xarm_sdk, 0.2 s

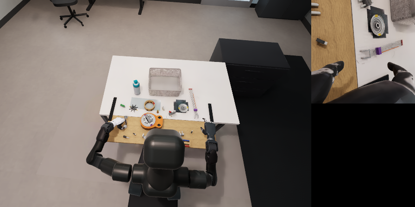R 427 -322 175, 61 33 -72, 77 -6 63, 66, tips -17 81 170, -16 165 177, -33 104 137, -39 104 115, -53 104 115. L 406 322 31, -27 -57 -78, 94 -34 -8, 28, tips 42 109 147, 42 163 146, 50 116 106, 63 116 91, 86 113 82. Camera -88 29 1286, 52 3 -86, 8 -100 2
right.set_servo_cartesian([427.0, -322.4, 175.0, 138.9, -16.8, 99.6])
right.set_gripper_position(850)
right.move_thumb(-17.3, 80.9, 169.7)
right.move_index(-16.1, 165.0, 176.7)
right.move_middle(-33.4, 104.4, 136.7)
right.move_ring(-38.9, 104.2, 115.3)
right.move_little(-53.5, 103.9, 114.7)
left.set_servo_cartesian([406.0, 321.8, 31.0, -174.1, 38.6, 73.7])
left.set_gripper_position(394)
left.move_thumb(41.6, 108.9, 147.4)
left.move_index(41.6, 163.2, 145.6)
left.move_middle(49.9, 116.3, 106.3)
left.move_ring(62.6, 115.7, 91.1)
left.move_little(85.6, 113.3, 82.0)

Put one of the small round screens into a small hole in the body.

right.set_servo_cartesian([427.2, -322.2, 174.9, 138.9, -16.9, 99.6])
right.set_gripper_position(565)
right.move_thumb(-17.2, 84.3, 169.3)
right.move_index(-16.1, 158.0, 177.8)
left.set_servo_cartesian([416.5, 321.1, 30.9, -177.3, 36.3, 71.7])
left.set_gripper_position(254)
left.move_thumb(41.7, 108.6, 147.5)
